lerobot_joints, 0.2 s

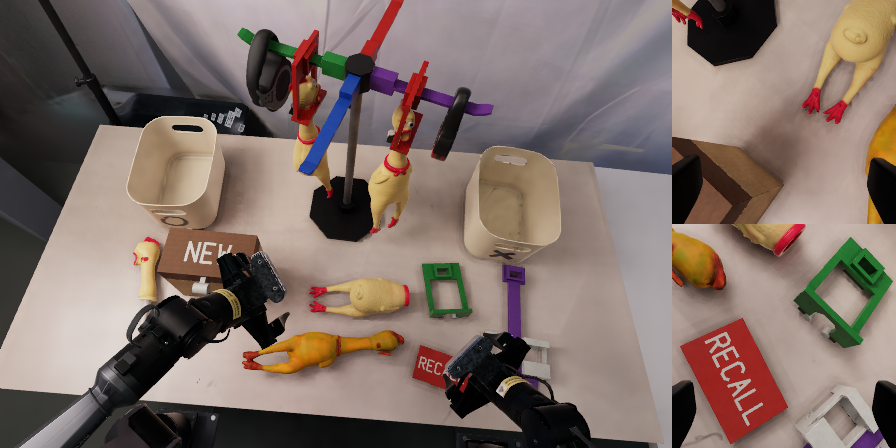R joints 13 44 -21 8 42 -42, 173 -243 146, 48 17 -86, 70 -66 26, 100. L joints -34 69 -47 -3 39 28, 249 133 212, 49 -31 -81, -78 -56 -26, 100. Camera 53 10 902, 44 2 -90, 9 -100 2
{"right_j1.pos": 12.9, "right_j2.pos": 44.3, "right_j3.pos": -20.8, "right_j4.pos": 7.7, "right_j5.pos": 41.9, "right_j6.pos": -42.0, "right_grip.pos": 100, "left_j1.pos": -34.5, "left_j2.pos": 69.0, "left_j3.pos": -46.7, "left_j4.pos": -3.1, "left_j5.pos": 39.1, "left_j6.pos": 27.8, "left_grip.pos": 100}

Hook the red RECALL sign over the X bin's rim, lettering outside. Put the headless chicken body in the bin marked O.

{"right_j1.pos": 14.7, "right_j2.pos": 49.3, "right_j3.pos": -23.5, "right_j4.pos": 6.2, "right_j5.pos": 44.6, "right_j6.pos": -43.6, "right_grip.pos": 100, "left_j1.pos": -37.6, "left_j2.pos": 77.4, "left_j3.pos": -52.4, "left_j4.pos": -5.6, "left_j5.pos": 40.7, "left_j6.pos": 29.2, "left_grip.pos": 100}
